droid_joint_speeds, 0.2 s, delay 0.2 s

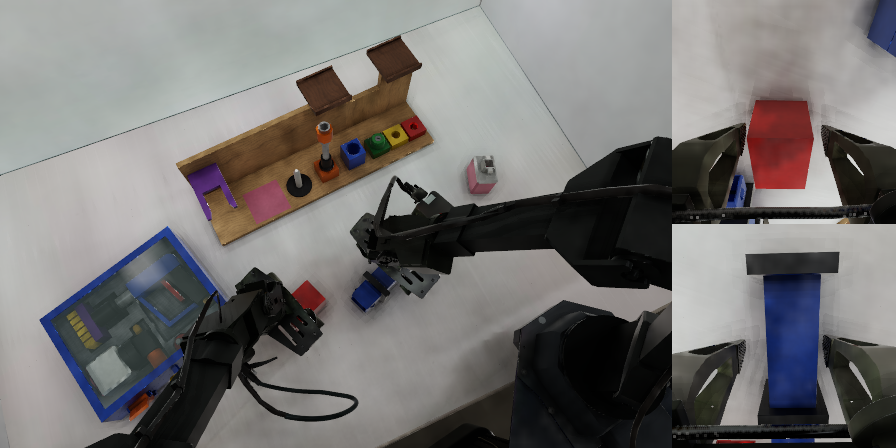R joints 29 19 40 -18 33 121, 279 -167 33, 6 -16 -99, -97 -23 -2, 64. L joints -38 28 28 -21 25 -125, 296 18 25, 5 -22 -97, 97 25 -1, 67. Camera 153 15 763, 31 -17 -94, -51 -86 -1

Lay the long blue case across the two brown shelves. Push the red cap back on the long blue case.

[-0.01, 0.00, 0.00, 0.00, 0.01, -0.01, 0.05, 0.00, 0.00, 0.00, 0.00, 0.00, 0.00, 0.01]
